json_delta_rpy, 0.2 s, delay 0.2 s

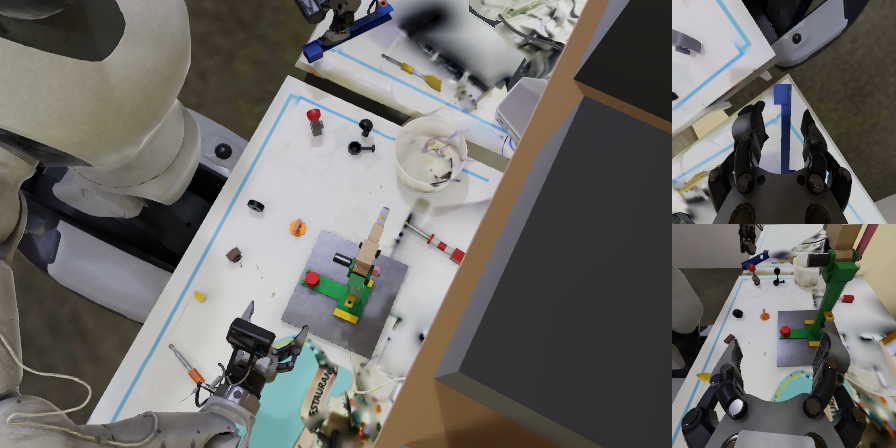R 356 -159 154, -4 96 -26, 100 3 -4, 99. L 145 431 74, -28 -41 -87, -82 57 0, 47. Camera 508 -254 1199, -13 26 -96, 90 44 0

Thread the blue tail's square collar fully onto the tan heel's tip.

{"right": {"grip": 0.83}, "left": {"position": {"x": -2.8, "y": -4.3, "z": -8.0}, "rotation": {"roll": 0.5, "pitch": 0.3, "yaw": -0.2}}}
